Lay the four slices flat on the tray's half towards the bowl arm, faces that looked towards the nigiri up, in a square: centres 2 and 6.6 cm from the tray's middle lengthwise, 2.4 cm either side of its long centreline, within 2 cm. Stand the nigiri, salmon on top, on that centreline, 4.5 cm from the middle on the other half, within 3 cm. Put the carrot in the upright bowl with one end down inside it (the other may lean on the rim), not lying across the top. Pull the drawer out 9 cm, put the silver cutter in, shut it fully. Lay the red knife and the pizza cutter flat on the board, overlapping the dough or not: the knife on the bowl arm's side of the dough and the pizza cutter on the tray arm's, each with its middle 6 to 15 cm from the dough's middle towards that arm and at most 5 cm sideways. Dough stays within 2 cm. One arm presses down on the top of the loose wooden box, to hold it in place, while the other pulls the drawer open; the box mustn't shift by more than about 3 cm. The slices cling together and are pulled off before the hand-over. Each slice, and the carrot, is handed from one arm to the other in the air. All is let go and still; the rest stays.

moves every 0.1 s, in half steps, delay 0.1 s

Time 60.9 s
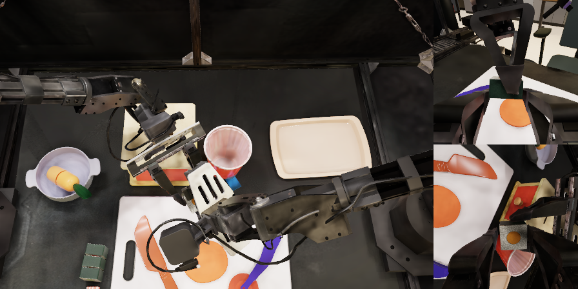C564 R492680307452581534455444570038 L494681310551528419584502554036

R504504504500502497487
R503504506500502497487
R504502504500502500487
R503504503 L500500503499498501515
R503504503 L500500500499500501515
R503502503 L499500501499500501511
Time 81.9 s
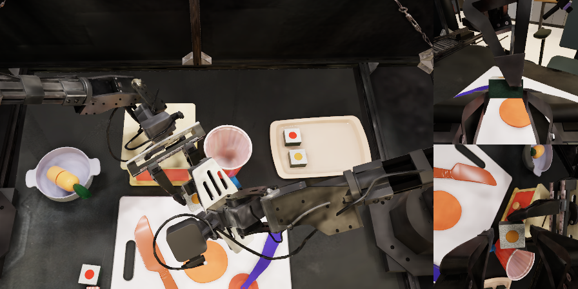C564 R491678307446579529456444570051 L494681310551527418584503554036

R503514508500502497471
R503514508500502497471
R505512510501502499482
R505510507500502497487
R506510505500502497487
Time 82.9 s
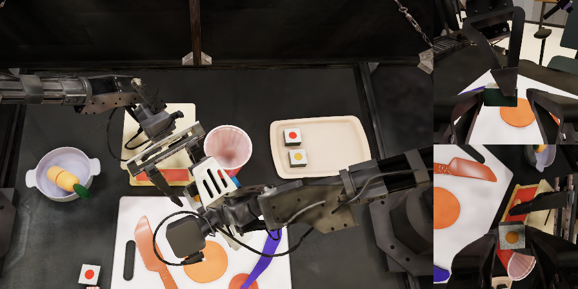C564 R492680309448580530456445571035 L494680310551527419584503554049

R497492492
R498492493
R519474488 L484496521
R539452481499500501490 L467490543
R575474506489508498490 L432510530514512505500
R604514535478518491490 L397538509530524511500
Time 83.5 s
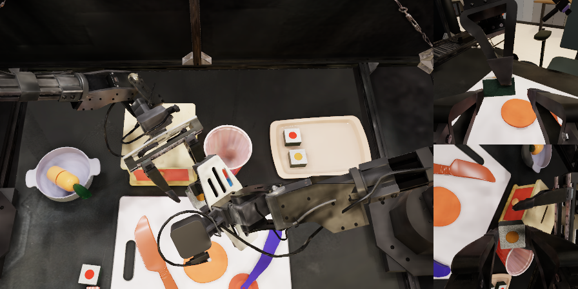C564 R495676307447580530457445571036 L491678312551527418585501553051

R612544564474522490490 L384554473539534514500
R608550574473524491490 L384562452542538514500
R605554568471524493490 L385566442542538514500
R607558567471524493490 L385568439543538515500
R605560566471524493490 L384570441543538515500
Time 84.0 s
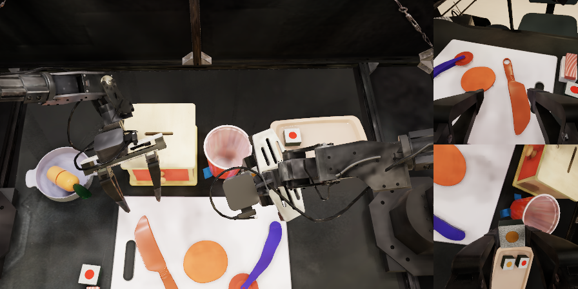C564 R520685320458588521466463587035 L468687307528555421595495530051

R605558566471524493490 L385570442543540515500
R605560563471524493490 L385570445542538516500
R605560563470526492490 L386570448542538516500
R602560563470526492490 L400562455536532514500
R604560561470526492490 L417552463529526513500
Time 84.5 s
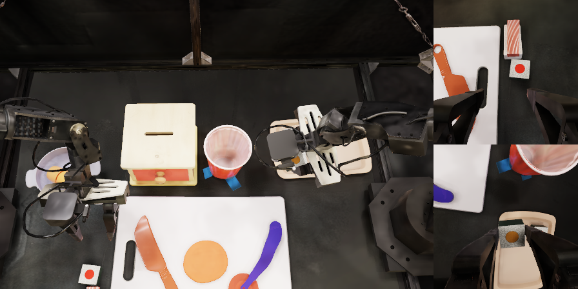C564 R543697335467594509480484597035 L445698295503579439600497500051

R589554551474524493490 L448536480518514510500
R573548539477520493490 L471524493508506510500
R542530516486510495490 L486518501502500507500
R519518503491504498490 L489516501502500507500
R505510494 L487516499502500507500
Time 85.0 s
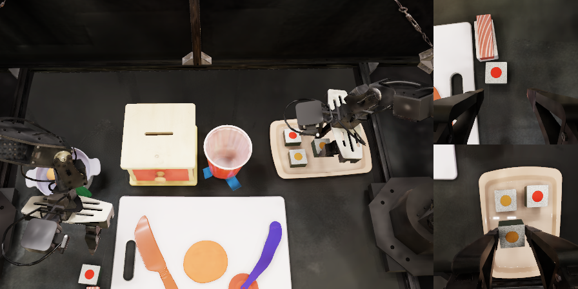C564 R558705346471596500494498600035 L438702292496585448600500491051

R502510491 L489514501500500506500
R503508494 L490512499
R503508494 L493510499
R501506496 L497506500
R503506497
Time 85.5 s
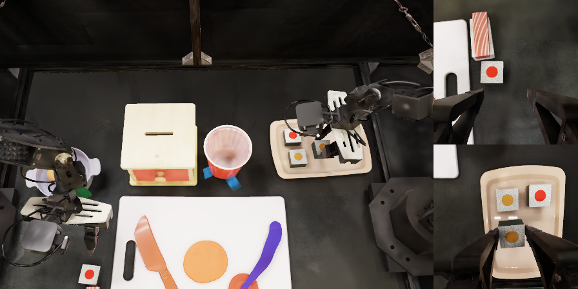C564 R559706345471596499493499600035 L437703292494585448600502492051

hold
hold
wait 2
R494516500 L512498492
R492534500 L525496485
R493544499 L536492478
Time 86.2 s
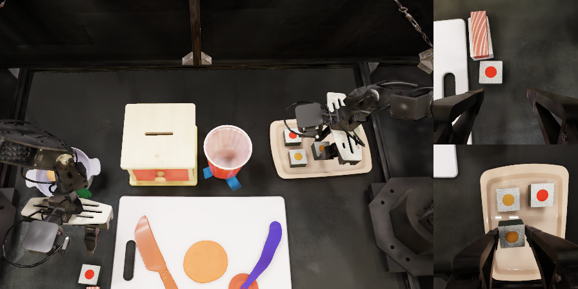C564 R559708345472596498493500600035 L437704291493585448600503491051

R494544497 L543490477
R496528496 L530514479
R497512494 L517536481
R497504494 L509554481
R500504494 L503562479
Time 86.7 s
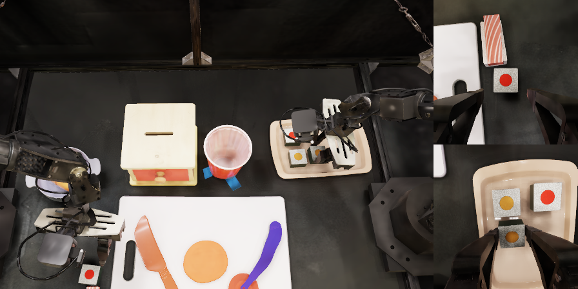C564 R558714346471596499494500600035 L442708287493585448600503491051

R500504494499498499514 L502556480
R498502493499498499506 L501546482
R500502494 L499526489
R500500494 L498510493
L498502496
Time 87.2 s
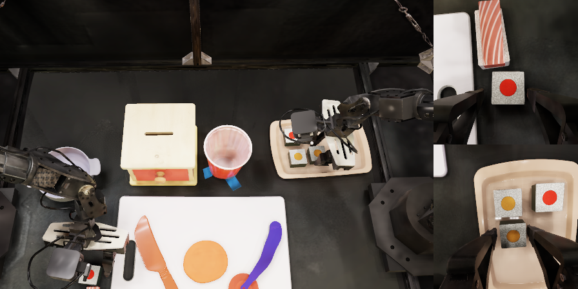C564 R558715345472596498494500600042 L442718284493585448600503492051

hold
R499472499
R499444501
R475420488485508505500 L500498497500500500470
R454408477469516507500 L500498497500500500470
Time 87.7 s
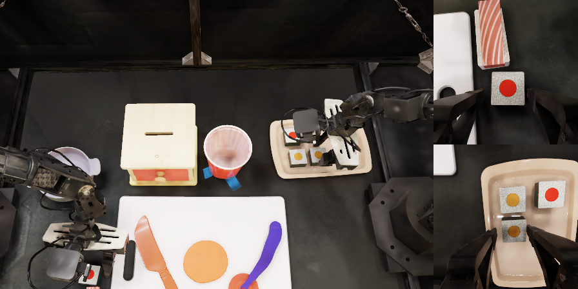C564 R559710343473596495494503600041 L442718284493585448600503492045

R430410461450526511500 L501498499500500500483
R414412449438530512500 L501500501500498500486
R408416444431532513511 L501500501500498500486
R405418441430532515511 L501500501500498500486
R405418441430534515506
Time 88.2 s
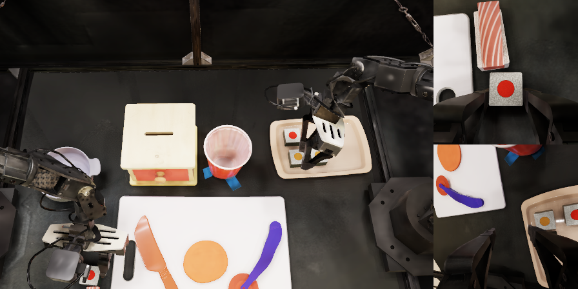C564 R544692332463585462514545588048 L442718284493585448600503492036

R405416444430534515500
R405414444430534515500 L502474510
R405414444431534516500 L502448515
R404414445431534516500 L530422524518502489490
R405414444430534518500 L562408532536504478490
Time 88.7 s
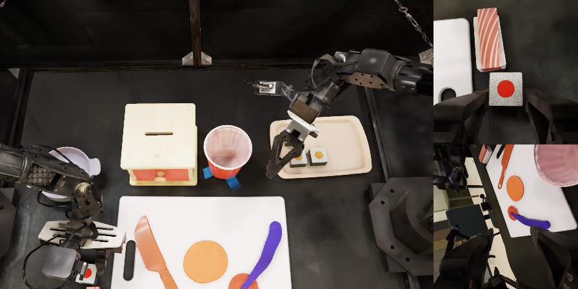C564 R524675318443553437529585545051 L442713285493586449600504492036

R409416442429534516500 L588404531554508468490
R414420443428534513500 L599404528563512463490
R424430453438530512500 L608402527569514460490
R436440461448526510500 L613400530570512458490
R462464482469518507500 L615398531572512457490
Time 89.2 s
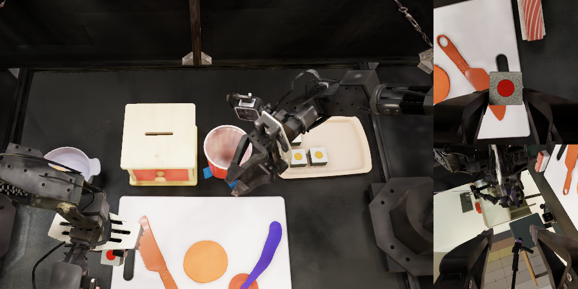C564 R505658306424513436526596490051 L459694292511599489598488485036

R483482495486508504500 L618394531572512457490
R496490504496504502500 L616396530570512458490
R497492506 L616394530570512458490
R499492507 L613394530570510458490
R499492507 L612392528569510460490
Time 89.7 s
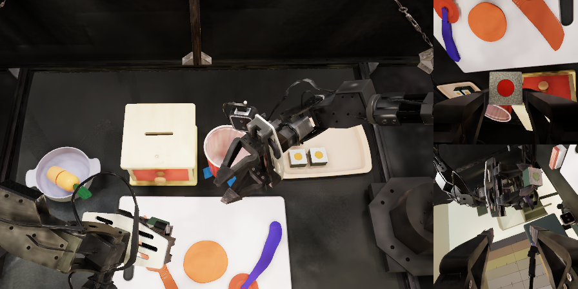C564 R502656304421507439524595479051 L482673298539584538590474466036

R499494504 L596404522559508465490
R499494504 L582416517549506469490
R499494504 L551442509529504480490
R500496503 L528462501512504487490
R500496503 L514474499504502490490
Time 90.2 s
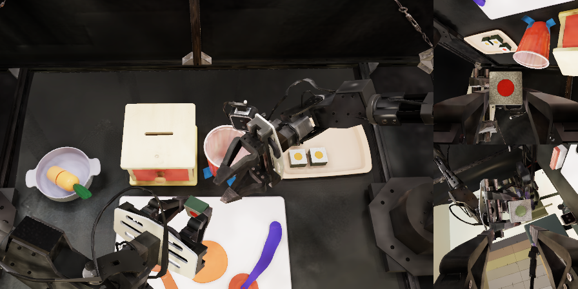C564 R502655304421506439524595479051 L497659301554558561583473452036

R501496501 L513478498501502493490
R500496500 L511480497501502493490
R500496500 L510480498501502493490
L508484497
L506488497
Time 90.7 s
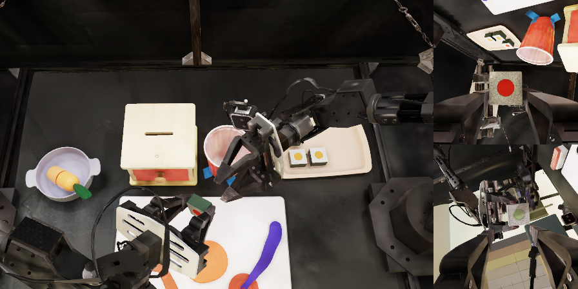C564 R502655304421506439523595479051 L498657301556556561582472451036

L503492497
L500496500
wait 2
R494512495504502501500
R488524489510502501500
R475522477507502498500
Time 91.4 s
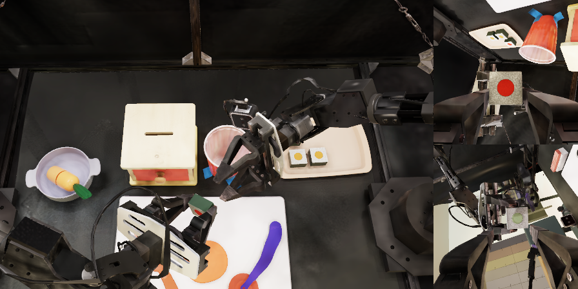C564 R501655305420506440522596481051 L499657301557555561582470451036

R463522464
R461516462
R464512468
R478508480
R488506489
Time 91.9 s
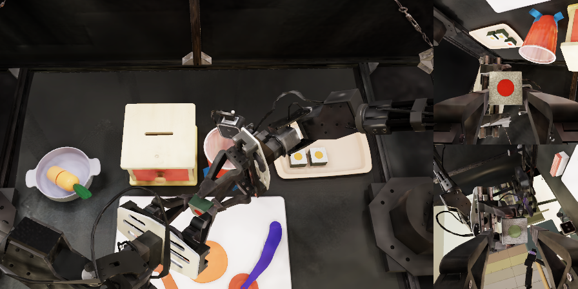C564 R495658299420508441522596483051 L499657301557555561582470450036

R494508495
R497508494
R497506494499498499470
R497506494500498500470
R497502494500498500482
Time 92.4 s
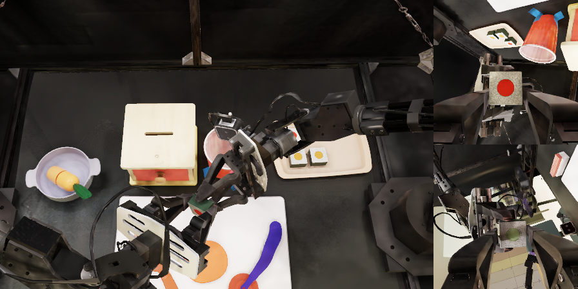C564 R494658299420509441523596483038 L499656301557555561582470451036

R498502496500498500487
R498502496500498500487
R498500496500500500487
L501500501501500501515
L501502501501500501515
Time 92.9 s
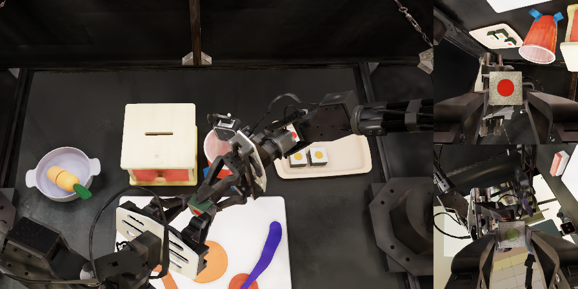C564 R494658298420508441523596483036 L498656301557555561582470451037

L501502501501500501511
hold
L500504500
L500504503
R525500520503498500490 L482492484499500501500
R549500539 L464476468497500503500
R571518564521492498490 L440496456474498511500
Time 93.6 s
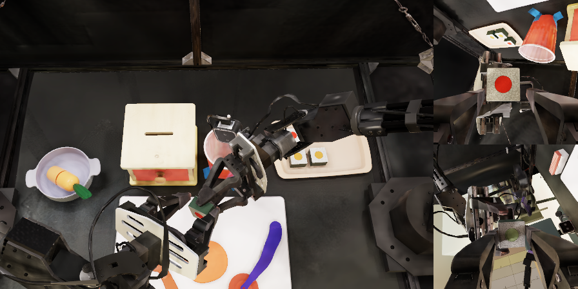C564 R495659299421509439523596485036 L497655300556555561582470451049

R586540578541484494490 L421522453449498518500
R593560582556476492490 L416550464435496524500
R593566582565472491490 L417568473429494528500
R590566582570470491490 L418580480425492529500
R589566583570468491490 L418580480424490531500
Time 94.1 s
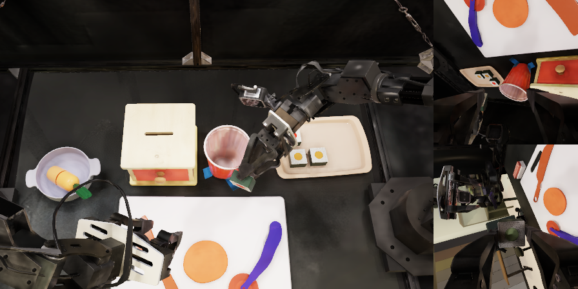C564 R513670315432535436526594523036 L482663292544583534588467465049

R589566586570470491490 L418580477424490531500
R588566588570470491490 L419580473422492529500
R589566589570472488490 L421578471422490529500
R588566591572472489490 L421576471421488531500
R588566593570472491490 L419576470422488532500
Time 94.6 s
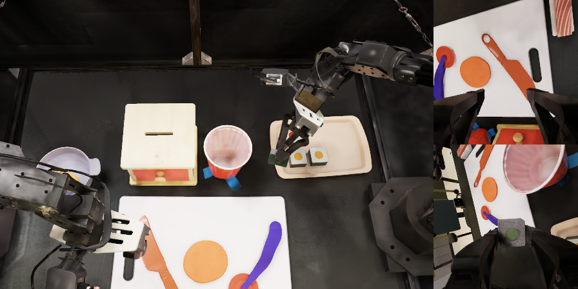C564 R533686333450571450517565574036 L465681288523596484596475485049

R591570590569472490490 L419574467421488534500
R593572585567474488490 L419578467421488534500
R593570582567476488490 L419576467420488535500
R578560568556482492490 L426566471428488532500
R566550555545486492490 L436554472436488531500
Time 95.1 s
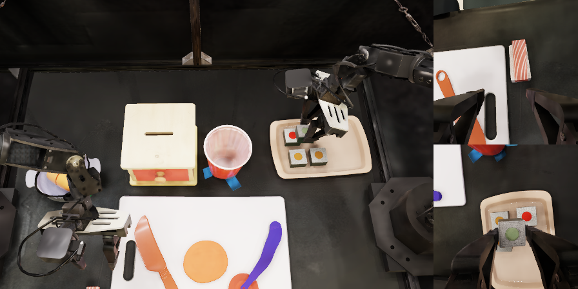C564 R551701353462591485498516599036 L448699283505576435600492498049

R543532530525494493490 L459532479460490520500
R525516512510500495490 L475514486478494512500
R513508498 L487504488490496508500
R510506495 L490502493493496505500
R510506495 L490502493493496505500
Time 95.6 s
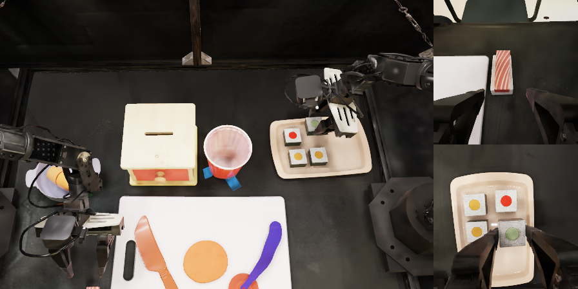C564 R557706359464593497492500600036 L443705280501561421600501502049

R508506494 L490502493496498504500
R508504497 L493502496
R506504497 L496500496
R504502498 L497500497
hold
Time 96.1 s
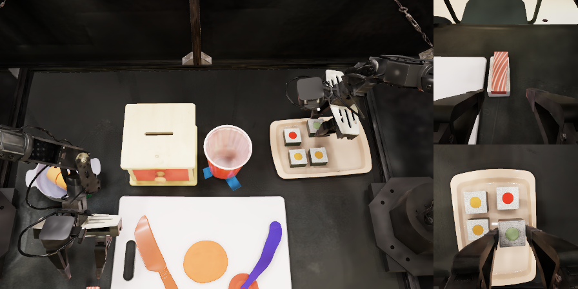C564 R558707359465594497493500600036 L442705280501560420600503503049

hold
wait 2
R501520501 L513514485
R503540503 L530524470
R504552501 L525544463
R501554501 L519554464
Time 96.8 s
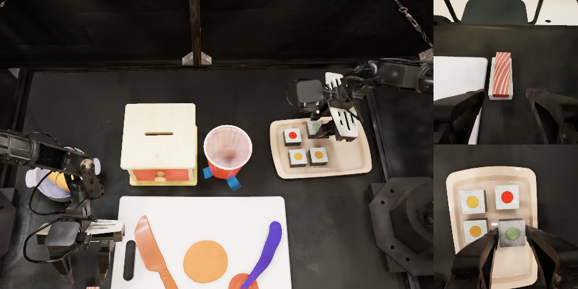C564 R558710359465594498493500600036 L443708277500559420600505504049

R501536499 L511552470
R500518497 L506546476
R501508496 L502528486
R500506497 L501512493
R500506497499498499514 L500504497
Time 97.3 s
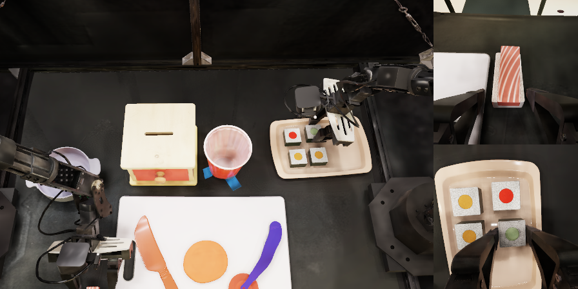C564 R558715359465594498494500600036 L445717272501560420600504504049

R500506497499498499506
R500504497
hold
L499500499500502500472
L500500497500502500472
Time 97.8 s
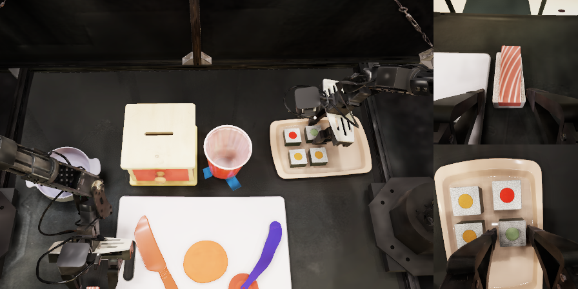C564 R558715359465594497494500600042 L445717271501560420600504504044

R500474500 L499500499500500500484
R500446500 L499502499500500500487
R477424484500506506500 L499500499500500500487
R455418470502512510500 L500500500500500500487
R426424444502516515500
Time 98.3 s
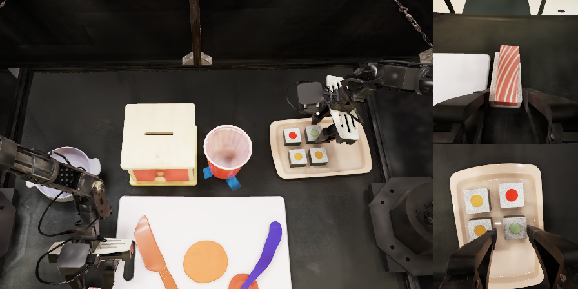C564 R558708356465594496497503600042 L445717271501560420600504504035

R412434431502520518500
R407442418499522518510 L503472503
R408446414499524518510 L507444507500496500490
R412448415499522518506 L537426534499476501490
R412450418501520517500 L565422559497458506490
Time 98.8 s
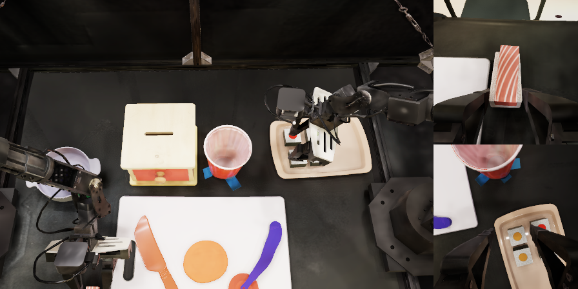C564 R539695340454589503516505599050 L445713272501560420600506506035

R417452425501520517500 L590426582497446506490
R416446432504518520500 L599428590497442503490
R416444438504516520500 L604428591499442501490
R416442438504516520500 L605426593500440503490
R416444438505516518500 L604426594499440504490
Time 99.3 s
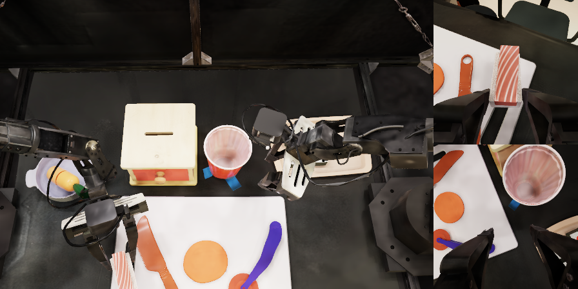C564 R523687323447584510534510593051 L461700287527560425589514543035

R415444433505516518500 L602424595499440501490
R410442429504516520500 L601424597499440501490
R407440424504518520500 L601422597501440501490
R417446433504514517500 L588428585501450499490
R429450441505512515500 L573434571503458497490
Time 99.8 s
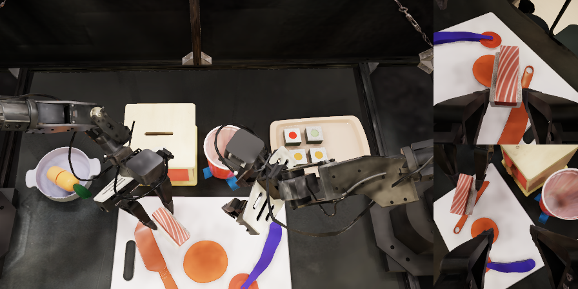C564 R506678308441578520549515586051 L480689304551563442561521576035

R454462467502506513500 L548450549503474494490
R474472484503502508500 L527462530504488493490
R483478495502500507500 L515470519504494493490
R487480499 L514470518501496493490
R489482498 L512472516501496493490
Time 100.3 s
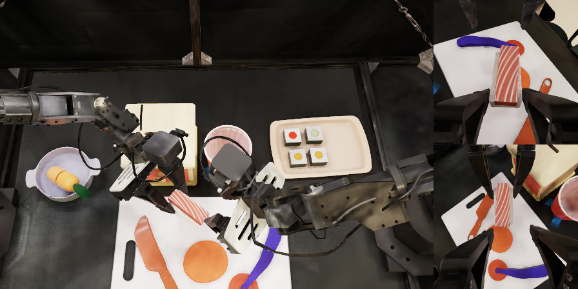C564 R500675303440576524552515584051 L485685309557564449550522584035

R490482496 L513470515501496493490
R490484496 L509476514501496496490
R493488496 L506486508
R497494497 L502494504
R499496499 L501496501
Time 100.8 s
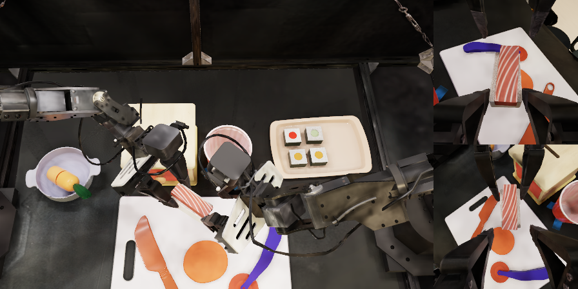C564 R498673303438575524552516584051 L487682311560563450549520585035

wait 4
R487520505497508500500
R474540508494518500500
R468550511496514499500
R468548514500506497500
R479532514
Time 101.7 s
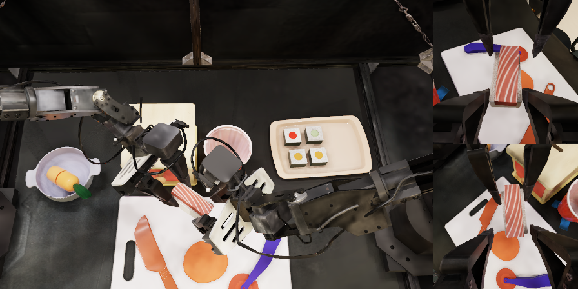C564 R494678303439575526557519580051 L487682311560563451549520585035

R491518513
R498508509
R498506509
R499504510500502500471
R500504508500502500471
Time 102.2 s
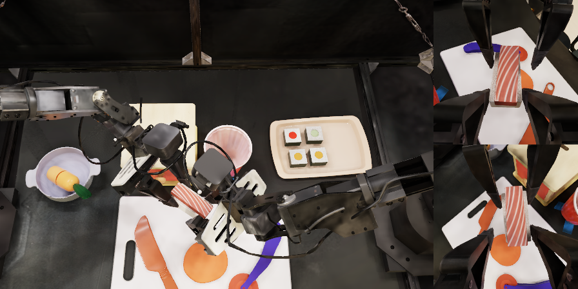C564 R492681304439575526558519579045 L487682311559563450550520585035

R500502500500500500482
R501502496500498500488
R501502496500498500488 L502500504501498499516
R500502497500498500488 L503500503500498500516
L500502503500500500511
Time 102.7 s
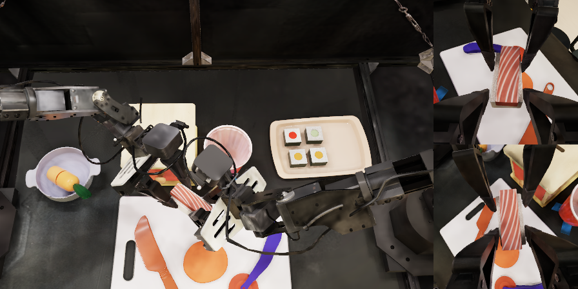C564 R492681305439575527558519579035 L487682311560563451549520585043

R504504498
R503504500 L497502497
R503504500
R503504500 L484488512
R503504500 L469474523
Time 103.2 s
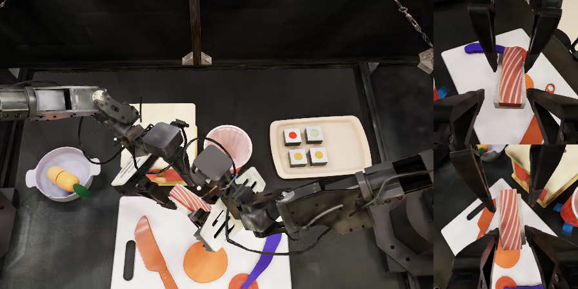C564 R492681305439575526558519579035 L487681311560563450549520585049

R528502490500502500490 L456458536
R556502480501506499490 L448454539
R585500507503516497490 L449458535
R602498539503524497490 L453464531
R612502567503532494490 L470480516
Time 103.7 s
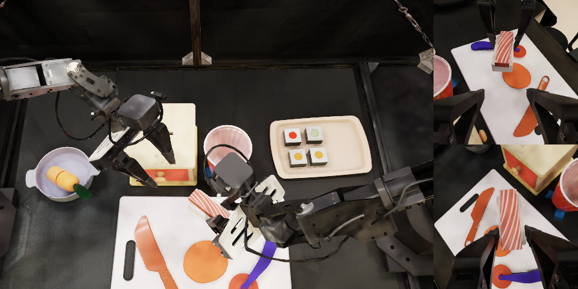C564 R502683304443576530563518575035 L478672319560563451549519585049

R614506577503536494490 L486492506
R614514579504536493490 L496500499
R614520579504536493490
R614526579504536493490
R616532578505536491490
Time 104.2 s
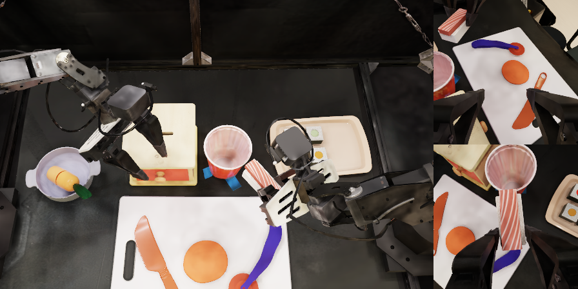C564 R527685319456578544581513557035 L475670321560563451549519585049

R614536577505536491490
R614540577504536490490
R614544574504536490490
R614548574504536490490
R612554570504534490490
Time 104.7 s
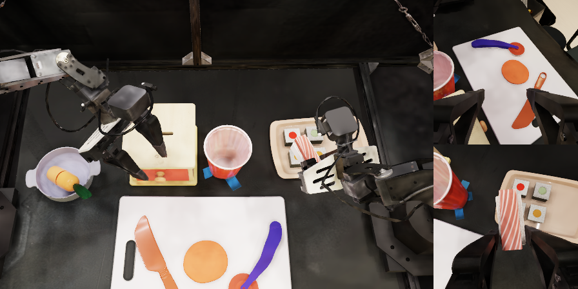C564 R551693336474579555594507534035 L475670321560563451549520585049

R611558568504534490490
R605560563502532491490
R601562559502530491490
R571562540501520493490
R545562522501512493490
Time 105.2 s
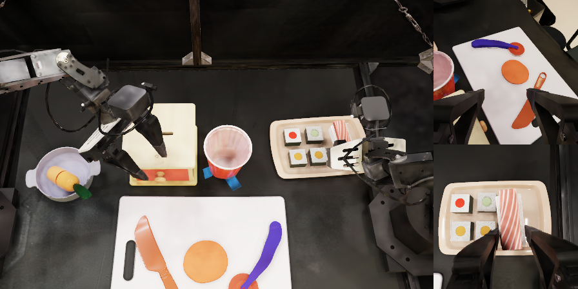C564 R573705350491578562599504510035 L475670321560563450549520585049

R523556507501502493490
R514550502501500493490
R513534501500498494490
R513518501500498494490
R513510501
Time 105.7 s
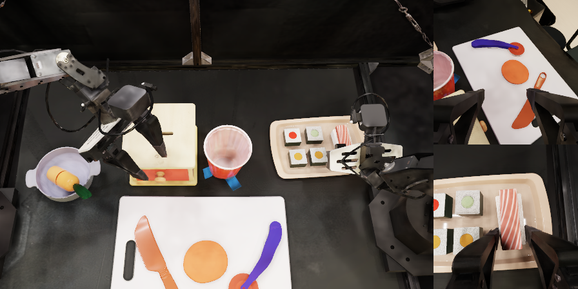C564 R575714352493578562600503508035 L475670321560563450549520585049

R514506502
R514506499498504496515
R514506499498504496515
R513504501500502494511
R508504500
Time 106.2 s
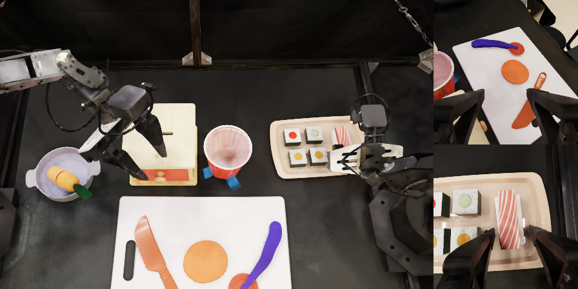C564 R576715352494578562600502508047 L475670321560563450549520585049

R506502500
hold
R498478496
R500456492
R495432487
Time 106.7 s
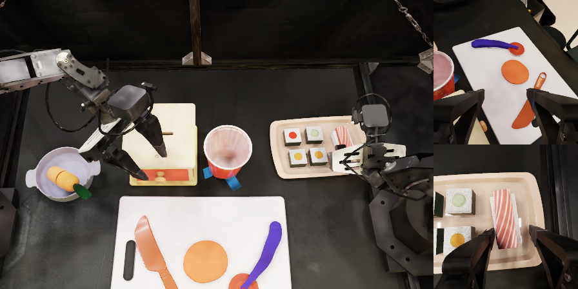C564 R578713352497579562600498507048 L475670321560563450549520585049

R489420485500500506500
R488406478499502507500
R487396472499502507500
R487404472500500506500
R487418475
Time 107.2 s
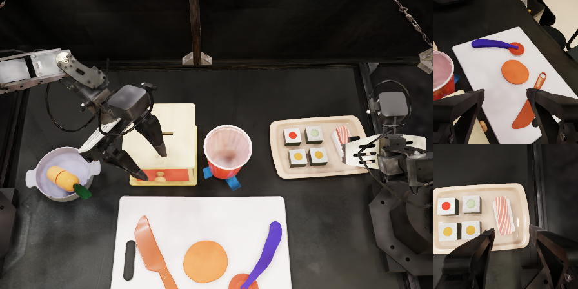C564 R580696348497578562600498506048 L475670321560563450549520585049

R487448485
R486470495
R484484499
R483486501
R486488501
